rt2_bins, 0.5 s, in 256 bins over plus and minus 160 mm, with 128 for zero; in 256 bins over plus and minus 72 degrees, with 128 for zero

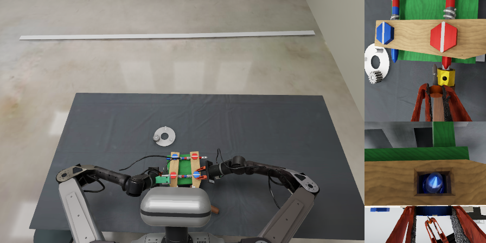R 347 -91 141, -1 77 -64, -100 -1 0, 32. L 336 101 172, 41 -34 -85, -90 -3 -43, 12. Camera 52 -24 1212, 50 1 -87, -1 -100 -2

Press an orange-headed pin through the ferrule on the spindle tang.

0 128 128 128 128 128 128 255 129 128 129 181 114 34 255
